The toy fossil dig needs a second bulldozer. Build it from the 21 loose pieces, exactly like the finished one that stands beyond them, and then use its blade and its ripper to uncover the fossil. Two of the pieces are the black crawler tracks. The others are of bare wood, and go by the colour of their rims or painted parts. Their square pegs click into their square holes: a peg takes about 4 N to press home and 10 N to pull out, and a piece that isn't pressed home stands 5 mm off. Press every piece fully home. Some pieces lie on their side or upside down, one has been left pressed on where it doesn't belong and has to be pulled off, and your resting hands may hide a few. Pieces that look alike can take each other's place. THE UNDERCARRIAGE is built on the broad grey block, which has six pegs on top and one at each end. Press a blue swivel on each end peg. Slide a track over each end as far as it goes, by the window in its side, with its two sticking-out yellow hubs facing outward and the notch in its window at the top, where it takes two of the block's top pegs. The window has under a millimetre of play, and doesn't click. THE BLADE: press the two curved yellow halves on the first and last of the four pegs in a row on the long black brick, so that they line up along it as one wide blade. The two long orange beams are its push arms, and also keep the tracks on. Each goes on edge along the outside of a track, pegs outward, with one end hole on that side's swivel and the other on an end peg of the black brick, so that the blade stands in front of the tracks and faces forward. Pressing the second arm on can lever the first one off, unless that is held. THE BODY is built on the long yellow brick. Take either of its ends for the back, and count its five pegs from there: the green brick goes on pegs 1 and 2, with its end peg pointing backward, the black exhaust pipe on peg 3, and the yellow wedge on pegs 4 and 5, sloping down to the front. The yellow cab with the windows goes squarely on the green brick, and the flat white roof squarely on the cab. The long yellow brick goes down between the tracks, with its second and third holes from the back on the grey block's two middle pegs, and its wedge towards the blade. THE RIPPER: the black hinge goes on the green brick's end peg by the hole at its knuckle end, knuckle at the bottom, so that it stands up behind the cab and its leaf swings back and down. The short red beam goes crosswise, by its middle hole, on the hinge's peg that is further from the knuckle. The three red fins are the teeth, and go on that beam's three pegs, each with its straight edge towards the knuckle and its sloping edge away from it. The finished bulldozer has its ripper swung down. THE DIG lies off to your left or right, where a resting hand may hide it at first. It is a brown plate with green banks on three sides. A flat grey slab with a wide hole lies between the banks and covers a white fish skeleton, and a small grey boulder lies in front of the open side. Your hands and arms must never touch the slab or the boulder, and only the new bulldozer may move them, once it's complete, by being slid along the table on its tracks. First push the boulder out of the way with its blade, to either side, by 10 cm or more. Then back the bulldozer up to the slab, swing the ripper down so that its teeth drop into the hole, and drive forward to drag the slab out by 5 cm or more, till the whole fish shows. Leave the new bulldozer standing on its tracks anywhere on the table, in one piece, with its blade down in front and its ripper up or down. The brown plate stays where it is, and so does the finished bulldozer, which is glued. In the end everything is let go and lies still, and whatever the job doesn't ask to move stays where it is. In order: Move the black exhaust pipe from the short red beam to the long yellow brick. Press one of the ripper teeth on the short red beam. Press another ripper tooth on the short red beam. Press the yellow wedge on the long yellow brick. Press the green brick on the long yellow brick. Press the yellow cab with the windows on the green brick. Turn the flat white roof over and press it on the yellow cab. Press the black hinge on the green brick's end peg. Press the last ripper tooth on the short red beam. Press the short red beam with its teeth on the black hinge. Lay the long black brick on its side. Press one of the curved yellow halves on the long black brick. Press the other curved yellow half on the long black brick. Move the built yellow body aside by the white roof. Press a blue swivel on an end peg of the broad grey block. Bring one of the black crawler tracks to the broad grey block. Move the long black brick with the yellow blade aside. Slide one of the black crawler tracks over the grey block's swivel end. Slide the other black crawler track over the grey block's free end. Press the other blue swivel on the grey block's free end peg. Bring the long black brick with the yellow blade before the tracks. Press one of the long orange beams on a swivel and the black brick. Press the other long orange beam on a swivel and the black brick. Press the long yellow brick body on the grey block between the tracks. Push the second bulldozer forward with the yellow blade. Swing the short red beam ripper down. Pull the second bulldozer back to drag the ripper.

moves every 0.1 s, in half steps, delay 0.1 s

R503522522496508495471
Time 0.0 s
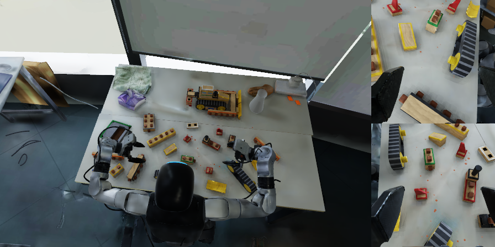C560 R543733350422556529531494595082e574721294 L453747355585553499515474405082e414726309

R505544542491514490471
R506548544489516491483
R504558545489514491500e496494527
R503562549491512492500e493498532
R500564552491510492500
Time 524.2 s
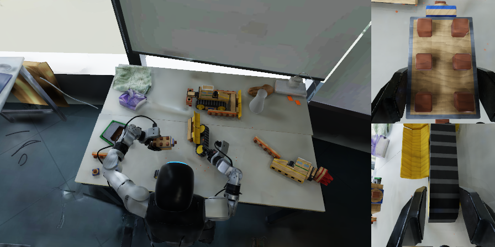C560 R525765371460553575574566492032e546754297 L470760374570571499502497400063e426718329

R475490500497496463490
R474492498497496465490
R474494498497496465490
R474496498497496465490
R474498498497496465490
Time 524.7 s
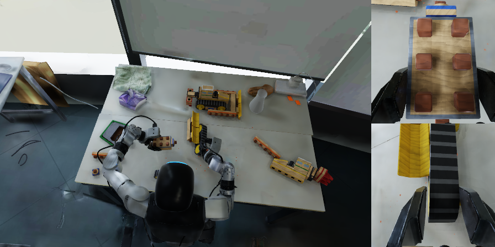C560 R522763371477564573590543491032e544753302 L470760374570571499502497400063e426718329

R476498497498496467490e471498526
R476500497497496465490e471498526
R477502499497496463490
R483502499497496472490
R483504499497498472490
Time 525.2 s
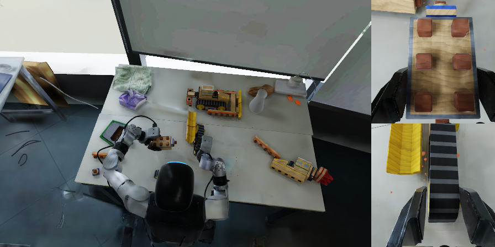C560 R518763371492570571598519492032e539753308 L470760374570571499502497400063e426718329

R483504499497498470490
R484504501497498470490
R485506500498498475490
R491506499500498485490
R495504497499498492490
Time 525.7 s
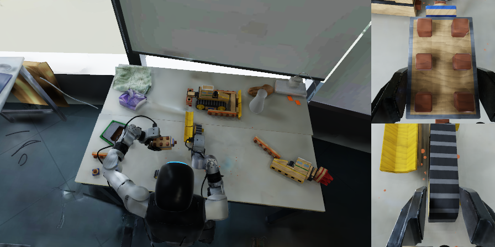C560 R516763372505571570600502492032e535752311 L470760374570571499502497400063e426718329

R496502499
R496502499
R496502499
R496502499
R496502499
R496502499
hold
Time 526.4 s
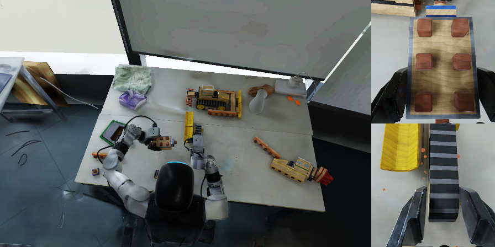C560 R515763372506571570600499492032e535752312 L470760374570571499502497400063e426718329

hold
hold
hold
R518496498497498499490 L480496498
R536490495496498495490 L459492496
R553490494496498493490 L465494496
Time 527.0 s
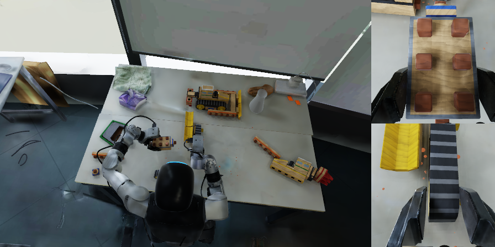C560 R516763371506571570600498494032e536751312 L468760374570571499501497400063e426718329

R553490494498500494490 L481496500
R528490495501494502490 L496498499
R530490497
R529492499502500499490e544480494
R525492500501500497490e545478496
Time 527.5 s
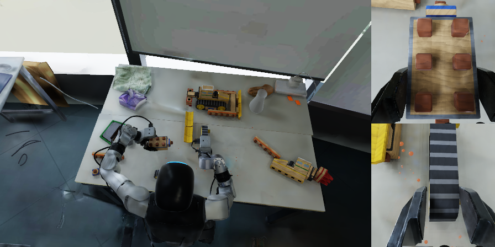C560 R525763370507573568600493496032e546749311 L465760373570571499501497400063e425717328

R521494500
R508494499
R513496500
R511500501
R509504501e517490494
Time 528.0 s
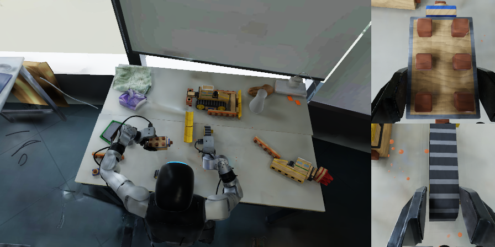C560 R529764369508573568600492497031e552746310 L465760373570571499502497400063e425717328

R509504501501502497519e516490497
R508502499499502498519
R508500499499504498516
R508492504
R506492504
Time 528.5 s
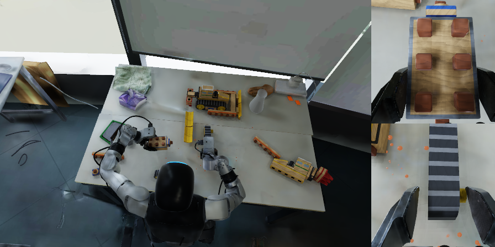C560 R529765369508574567600491498049e554745309 L465760373570571499502497400063e424717328

R506492504
R506492504
R506492504
R506490504
R506492504
R506490504
R506490504
R506492504
R506492504
R506492504
R506490504
R506490504
R506492504
R506492504
R506492504
R506492504
R506492504
R503492503
R503494503
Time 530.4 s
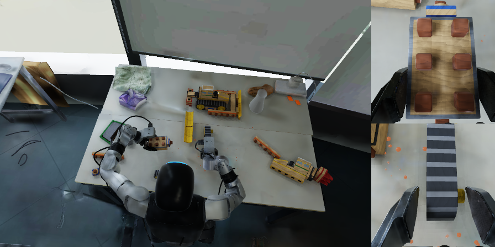C560 R530765369509574567600491497049e554745309 L465760373570571499502497400063e424717328

R501496502
hold
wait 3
R499478492 L479486486
R498460482 L455474472
R496464480505498503500 L457472470
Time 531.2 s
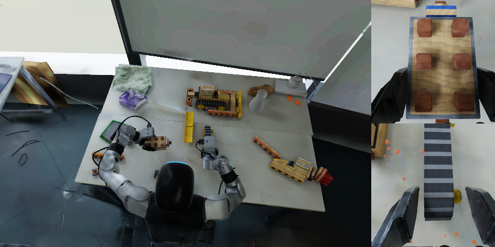C560 R531763369510573568599491496049e555744309 L462759372569572500503497400063e423717327

R493482485e531472498 L486482482
R493498492e523480499 L502492493
R499504496 L505498496
R491504497 L503498497
hold
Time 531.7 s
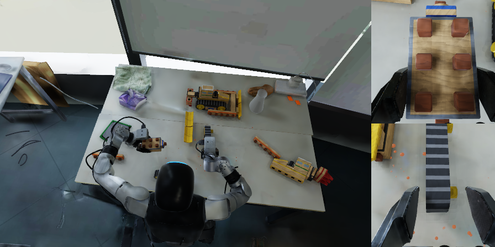C560 R530759367509571570600492496049e559740309 L458756369570572500502497400063e420714323

hold
hold
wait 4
R475492514509500501517
R448486527518500505517
R456488527518502503509
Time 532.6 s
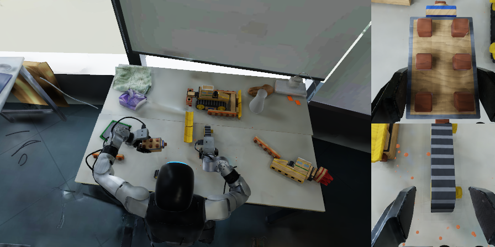C560 R527758368507570571600494497060e557741311 L458756369570571499502497400063e420714323

R461490529515504500500
R455488536512504498500e463500535
R450490533511502501500e463498535
R453496536510504499500
R452498539511504501500
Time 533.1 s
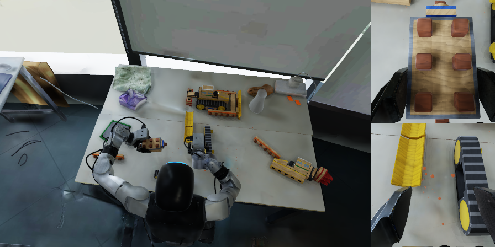C560 R515755375506562578600496496065e549742317 L458756369570571499502497400063e420714323

R452496541511502501500
R475500527508502498500
R485502526508502498500
R488504527508502499500
R486504530509502501500
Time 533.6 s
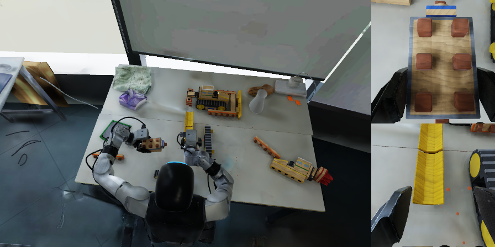C560 R507755381506557582600497495065e542742321 L458756369570571499502497400063e420714323

R487504525508502499500
R490502522506502500500
R492500520506500500500
R491500518
R489498518506500500500
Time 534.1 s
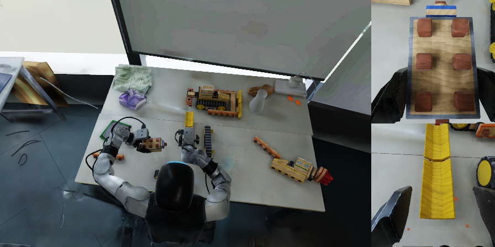C560 R505756386506554584600498494065e539742322 L458756369570571499502497400063e420714323

R488498516506500500500
R494498513
R498496507
R499496504
R499494503
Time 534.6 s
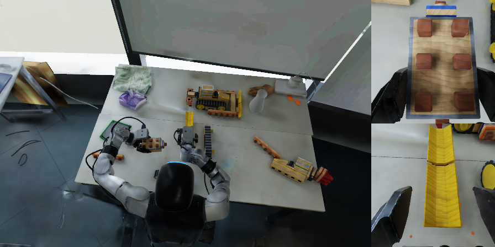C560 R504757388506553585600499494065e538742323 L458756369570571499502497400063e420714323

R499496503
R499496503
R499496503
R499496503
R499496503
R499496503
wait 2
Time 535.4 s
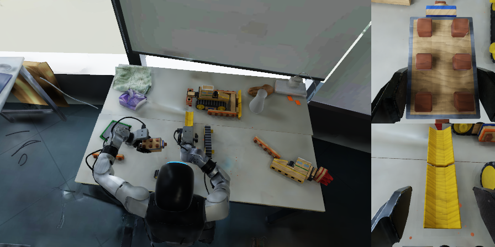C560 R504756388506552585600499494065e538742323 L458756369570571499502497400063e420714323

hold
R498506520
R498512534
R501512529
R503514522
R502512520
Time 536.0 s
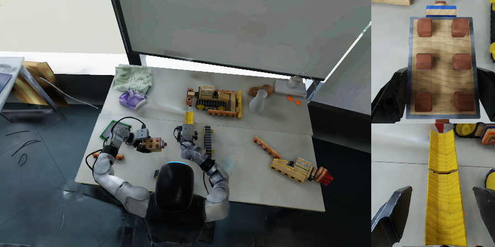C560 R504758392506552585600499494065e537740325 L458756369570571499502497400063e420714323

R501512523
R503512522
R502512518
R503510516
R500508515
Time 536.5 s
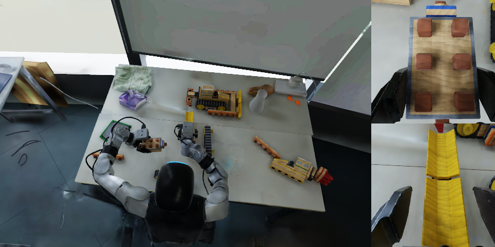C560 R504761397506552585600499494065e536739326 L458756369570571499502497400063e420714323

R500506515
R502504512
R501504510
R501502508
R500500506
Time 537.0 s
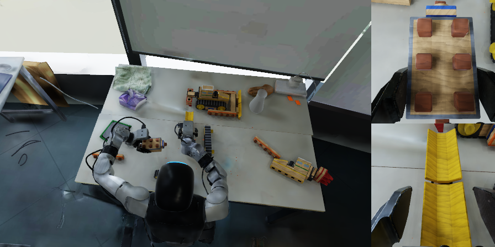C560 R504762399506553585600499494065e535739327 L458756369570571499502497400063e420714323

hold
R499498503502500499460
R498498501502500499460
R498498501502500499460
R498496501502500499460
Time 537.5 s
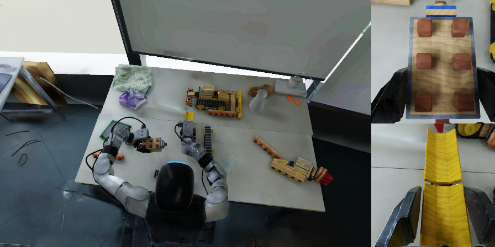C560 R504762400506552585600499494044e534738327 L458756369570571499502497400063e420714323

R498498501500500500460
R498498501500500500460
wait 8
R500482500
R500468500
R516428491509502501490
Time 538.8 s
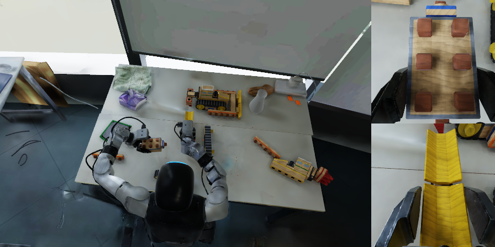C560 R504762400506552585600498494044e534738327 L458756369570571499502497400063e420714323

R532394483515502501490
R560388466519502500490
R574404451517500501490
R578432450513500502490
R569452453511500503490
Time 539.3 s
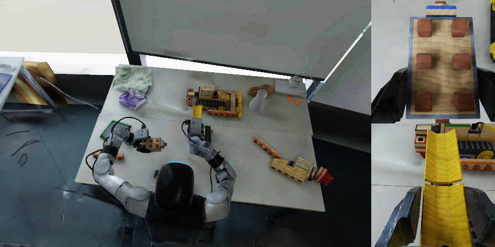C560 R516742394509543590600497491044e545736325 L458756369570571499502497400063e420714323

R564462456509500503490
R543474471505500503490
R546480473503502503490
R555488468
R578488460503504501490
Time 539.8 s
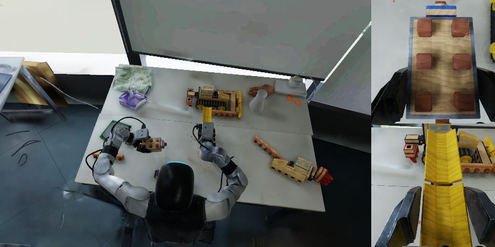C560 R527736386508539591600498492044e556735318 L458756369570571499502497400063e420714323

R575488459
R573494458501500502490
R573494460
R573500460497502503490
R574506462497504503490
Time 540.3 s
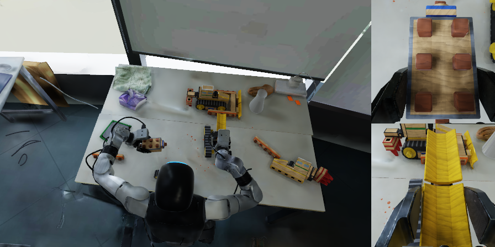C560 R544737377509541591600498491044e568732303 L458756369570571499502497400063e420714323

R574508462494504502490e520492431
R551500477
R552508479497502499490
R561526474494504500490
R575538465489506497490
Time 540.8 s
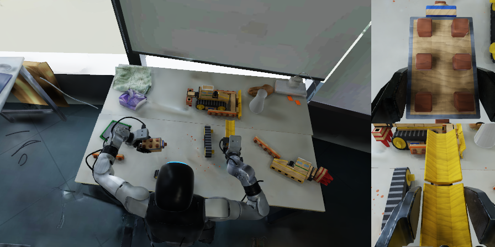C560 R554741370507546588600501491044e571731291 L458756369570571499502497400063e420714323

R560520477495506497490
R544522486495506497490
R533530491495506497490
R530538490493506498490
R528536489493504498490
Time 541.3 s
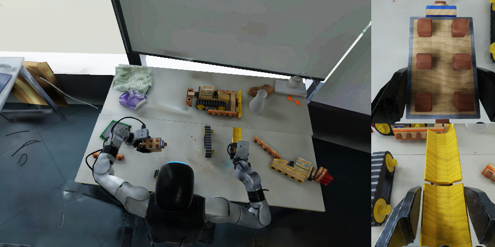C560 R562747366509550586599500490044e571731284 L458756369570571499502497400063e420714323

R524528490493504498490
R522522491495504497490
R520520491496504499490
R520520491496504499490
R518518492496504499490
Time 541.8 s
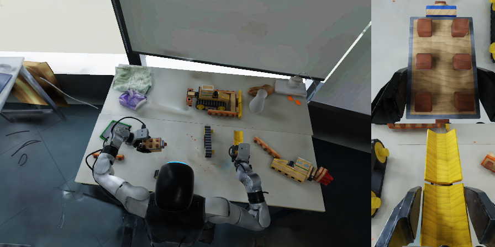C560 R565753364509554584599500489044e571732282 L458756369570571499502497400063e420714323

R518518492495504497490
R517514493495504497490
R517510493
R515506495
R513504496
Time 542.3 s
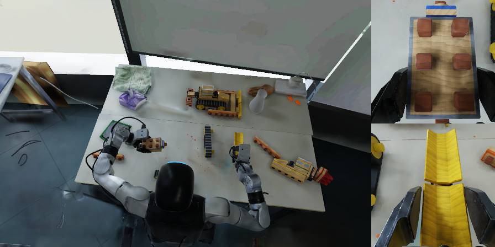C560 R566756364509556583599500489044e570733282 L458756369570571499502497400063e420714323

R513504496
R513502496
R513502496
R513500496
R513500496
R513500496
R511500494
R511500496
R511500496
R511500494
R511502494
R511502494
R511502494
R511502494
R515510493499504498490
R517516493
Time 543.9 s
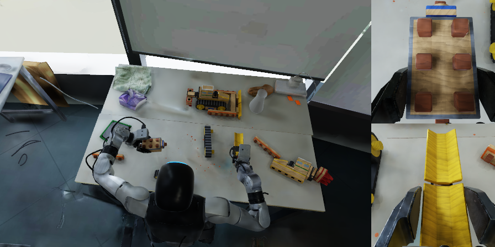C560 R566757363509556582599500489044e570733281 L458756369570571499502497400063e420714323

R517516494503504497490
R513514496
R508514498
R506516500
R506516498
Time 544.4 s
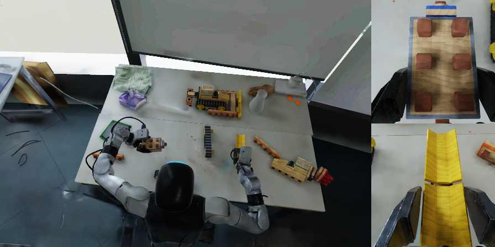C560 R568759363511555583599499487044e569734280 L458756369570571499502497400063e420714323

R506514498
R503512497
R503512497
R503508497
R503506497498502501521
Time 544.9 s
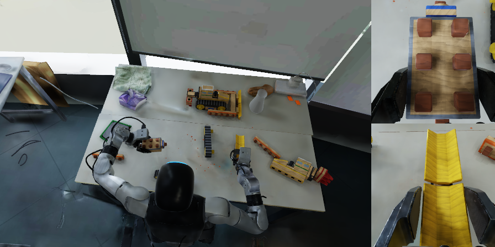C560 R568762363511555583599499487044e569735279 L458756369570571499502497400063e420714323

R503504497498502501521
R503504497498502501518
R503506497
R503506497
R503506497
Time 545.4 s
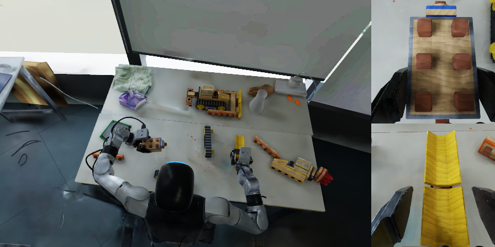C560 R568762363512555583599499487063e569735279 L458756369570571499502497400063e420714323

R501506497
R501504497
R501504497
R501504496
R501504496
R501504497
R501504497
R501504497
R501504496
R501504496
R501504497
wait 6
R498486486
R496470474
R468446472502496499500
R443432479506492500500
R420448492506490500488
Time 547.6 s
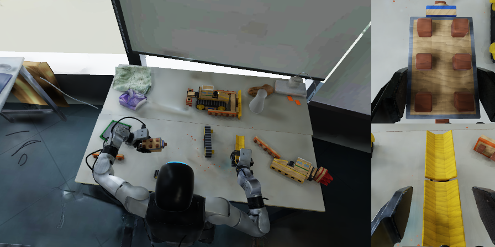C560 R566757359512556582599498486063e569733277 L458756369570571499502497400063e420714323

R415468502504492501488
R425486509501494502493
R426502511496494501500
R423508516496494501500
R428510517498494501500
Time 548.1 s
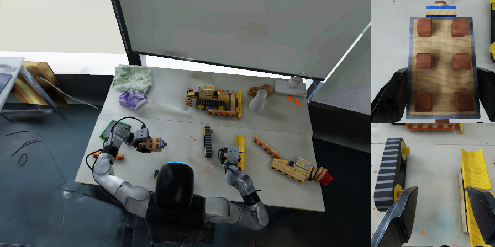C560 R551750362509552585600498491052e569735284 L458756369570571499502497400063e420714323

R431516520496494501500
R435518525498494501500
R440520528
R465518515
R478516517
